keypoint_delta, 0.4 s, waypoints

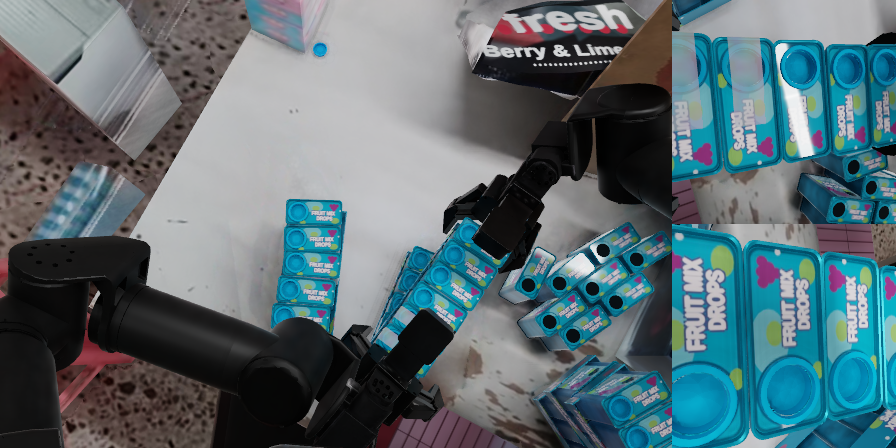R 202 944 156, -30 86 -40, -80 0 60, 87. L 87 901 -3, 32 90 30, 75 -5 -66, 107. Camera 1057, 0 98 20, 100 0 0

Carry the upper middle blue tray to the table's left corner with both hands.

R500500500488500509512500491 L499546490498501529485489513
